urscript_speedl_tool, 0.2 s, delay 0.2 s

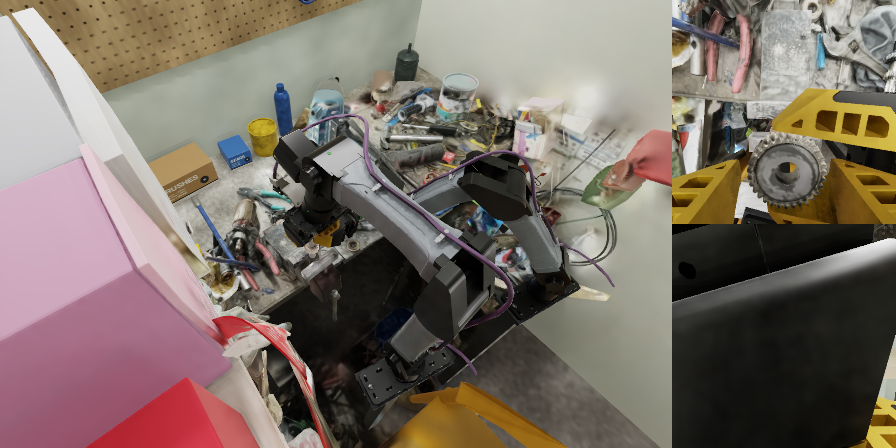R -52 601 419, -76 -21 -61, -63 1 78, 44. L -52 591 415, -20 96 20, 71 0 71, 52. Camera 827, 0 81 58, 100 0 0

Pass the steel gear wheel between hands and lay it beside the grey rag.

speedl(in_tool([0.000, 0.000, 0.000, 0.00, 0.00, 0.00]), a=5) # right
rq_move(151) # right
speedl(in_tool([0.002, -0.001, 0.001, -0.01, 0.00, 0.00]), a=5) # left
rq_move(148) # left
